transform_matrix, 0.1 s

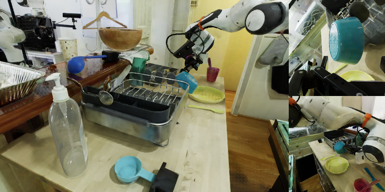R 514 -233 111, -10 96 -26, 69 -13 -72, 84. Camera 392 585 378, 37 -81 -45, -91 -42 2
matrix: 0.721 0.686 -0.100 0.514 0.253 -0.125 0.959 -0.233 0.645 -0.717 -0.263 0.111; gripper: 0.084

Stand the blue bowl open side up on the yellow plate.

matrix: 0.787 0.607 -0.107 0.516 0.208 -0.099 0.973 -0.234 0.581 -0.788 -0.204 0.110
